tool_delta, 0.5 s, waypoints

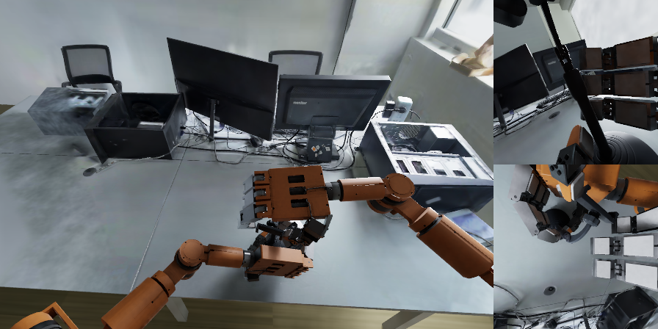R 85 552 346, 17 97 20, 64 5 -77, 44, tips -131 -47 137, -172 -122 121, -116 -126 128, -94 -152 115. L 93 689 420, -17 0 99, 89 -42 16, 13, tips -134 68 121, -114 87 120, -87 108 114, -63 131 104. Base. Camera 764, 0 68 73, 100 -1 0

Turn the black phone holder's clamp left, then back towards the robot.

R515511502509498466499t500500500i500500499m500500500r500500500 L498499497500499500499t500500500i500500500m500500500r500500500 B500500499
